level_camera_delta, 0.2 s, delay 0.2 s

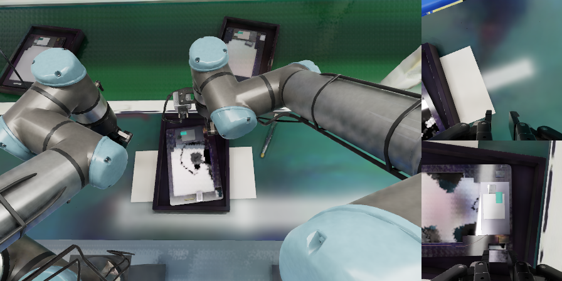R -25 709 362, -2 100 2, -11 -2 99, 27. L -278 669 288, 0 100 -4, -93 1 37, 26. Camera 779, -3 91 40, 100 4 0

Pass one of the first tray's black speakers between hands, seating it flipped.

R501511501498497498473 L498502498505496500501
